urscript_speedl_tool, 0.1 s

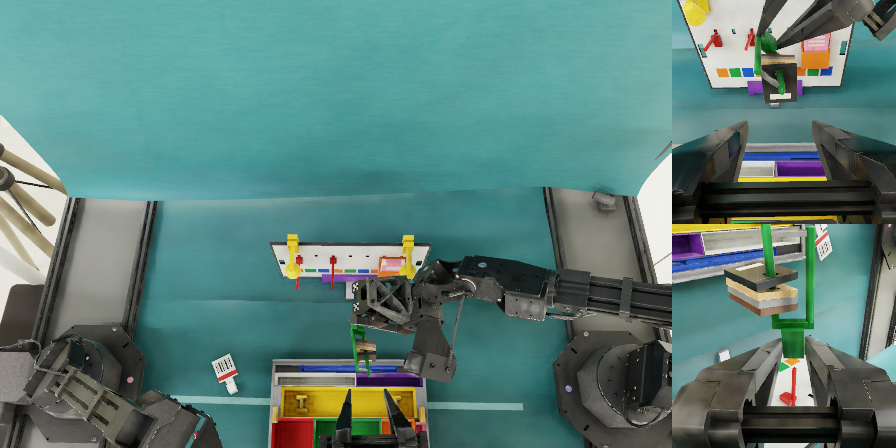R 23 831 222, -64 76 -8, -77 -64 4, 15. L 30 852 110, -4 25 97, 100 4 3, 48. Camera 1031, -2 91 42, 100 2 0

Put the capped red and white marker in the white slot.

speedl(in_tool([0.000, 0.000, 0.000, 0.00, 0.00, 0.00]), a=5) # right
rq_move(255) # right
speedl(in_tool([0.079, -0.118, -0.052, -0.30, -0.42, 0.51]), a=5) # left
rq_move(54) # left
